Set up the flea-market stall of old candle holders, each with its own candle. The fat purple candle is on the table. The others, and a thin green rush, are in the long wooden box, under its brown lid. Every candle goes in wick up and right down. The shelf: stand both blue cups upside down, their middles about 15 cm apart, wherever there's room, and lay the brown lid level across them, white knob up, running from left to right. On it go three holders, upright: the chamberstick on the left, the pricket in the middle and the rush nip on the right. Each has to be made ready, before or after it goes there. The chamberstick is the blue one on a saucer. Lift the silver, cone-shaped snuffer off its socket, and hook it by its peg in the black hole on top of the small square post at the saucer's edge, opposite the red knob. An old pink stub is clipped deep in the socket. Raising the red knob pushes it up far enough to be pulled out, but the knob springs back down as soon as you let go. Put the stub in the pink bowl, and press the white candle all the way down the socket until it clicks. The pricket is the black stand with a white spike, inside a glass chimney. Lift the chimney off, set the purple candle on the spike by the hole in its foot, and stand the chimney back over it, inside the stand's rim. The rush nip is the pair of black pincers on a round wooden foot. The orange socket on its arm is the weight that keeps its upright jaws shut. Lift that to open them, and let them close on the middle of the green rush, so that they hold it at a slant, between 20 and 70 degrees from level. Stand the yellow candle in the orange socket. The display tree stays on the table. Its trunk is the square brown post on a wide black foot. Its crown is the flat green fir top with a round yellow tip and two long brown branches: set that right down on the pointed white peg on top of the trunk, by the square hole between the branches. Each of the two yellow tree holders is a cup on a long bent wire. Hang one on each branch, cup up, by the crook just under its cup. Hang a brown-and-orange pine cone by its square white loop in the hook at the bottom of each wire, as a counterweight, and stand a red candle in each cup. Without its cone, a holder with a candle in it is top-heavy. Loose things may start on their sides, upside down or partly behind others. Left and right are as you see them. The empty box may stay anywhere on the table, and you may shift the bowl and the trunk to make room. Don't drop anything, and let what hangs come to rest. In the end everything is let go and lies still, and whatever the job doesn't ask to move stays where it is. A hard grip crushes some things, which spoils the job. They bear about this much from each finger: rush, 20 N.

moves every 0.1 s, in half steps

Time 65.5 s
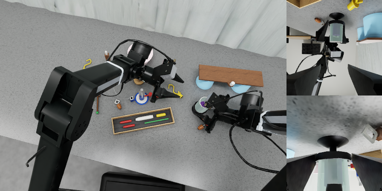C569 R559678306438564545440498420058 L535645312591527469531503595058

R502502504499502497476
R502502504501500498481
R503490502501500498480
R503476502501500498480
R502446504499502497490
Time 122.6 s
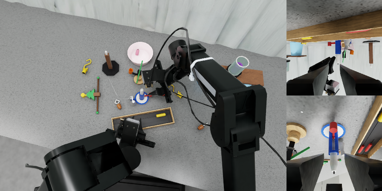C569 R506665319437577486521499402036 L495662291527535590404501529024

hold
hold
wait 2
R484520495
R467540492
R462544489
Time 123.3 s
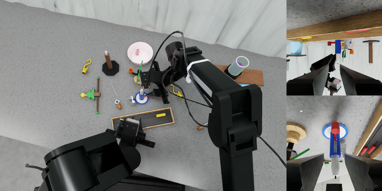C569 R503669319437577487520500402036 L495662291527535590404501528024

R469538489
R484524495
R489520496
R494514494497500501470
R497510494497500501470
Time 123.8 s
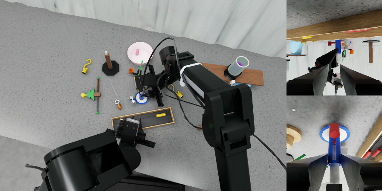C569 R500673319437577487520500402022 L495662291527535590404501528024

R497506494497500501484
R497504494497500501485
R499494495497500501485
R497482494497500501485
R500458496497506498490
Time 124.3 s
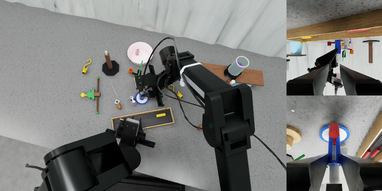C569 R500672318438577487519498402022 L495662291527534590404501528024

R504436498498512496490
R532430509497534489490
R561438519496556484490
R595448535496574479490
R613448548499580481490
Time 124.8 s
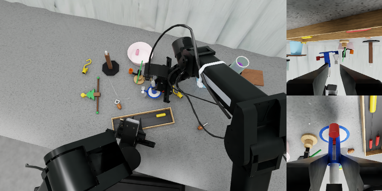C569 R514657321448585506481496402022 L495662291527534590404501528024

R620452549501584487490
R619456546503584490490
R619460546506586494490
R621462550509586496490
R623464551515590502490
